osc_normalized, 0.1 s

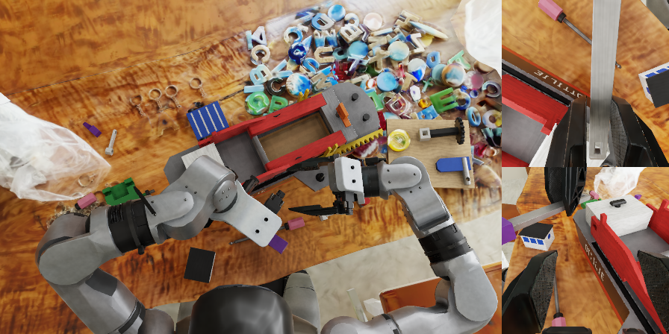R 245 -68 142, -8 96 -27, 100 8 0, 59. L 200 21 134, -11 -20 -97, -84 55 -2, 14. Camera 117 -2 846, 23 1 -97, 4 -100 0

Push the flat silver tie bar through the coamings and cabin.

[0.004, 0.001, -0.005, -0.005, 0.005, -0.002, -0.47, -0.021, -0.016, -0.015, 0.020, -0.018, -0.102, 1.00]
